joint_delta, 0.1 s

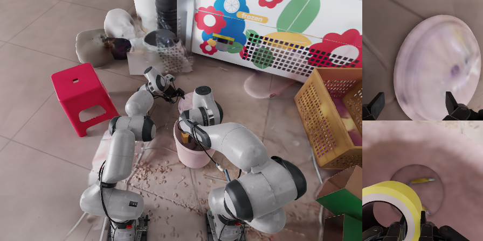R joints 2 -21 17 -146 5 122 110, 376 -137 259, -5 -6 -100, -99 9 5, 22. L joints -9 66 -6 -54 -34 120 8, 759 -32 74, -3 -56 -83, -5 -83 56, 89. Camera -186 2 1274, 54 -3 -84, -3 -100 2

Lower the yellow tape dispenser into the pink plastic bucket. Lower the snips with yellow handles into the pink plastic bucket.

R488591522448482646527478 L500500500500500500500499
